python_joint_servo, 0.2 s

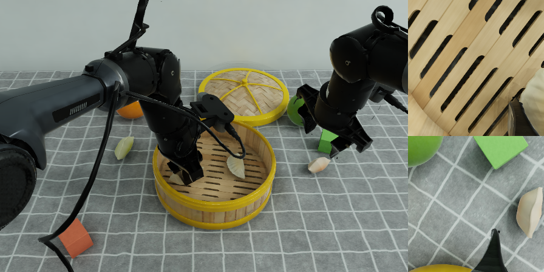R joints 19 121 -101 -12 64 80, 460 -177 85, 23 -10 -97, -83 -54 -14, 55. L joints -26 124 -103 -8 64 40, 416 69 48, 6 -15 -99, -89 -45 2, 23. Camera 16 41 503, 73 -1 -68, 0 -100 0
right.servo_j([0.326, 2.116, -1.755, -0.205, 1.120, 1.403])
right.gripper.move(0.055)
left.servo_j([-0.448, 2.163, -1.798, -0.138, 1.125, 0.693])
left.gripper.move(0.023)

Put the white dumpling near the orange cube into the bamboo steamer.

right.servo_j([0.320, 2.156, -1.786, -0.186, 1.166, 1.413])
right.gripper.move(0.056)
left.servo_j([-0.451, 2.192, -1.823, -0.132, 1.129, 0.688])
left.gripper.move(0.000)
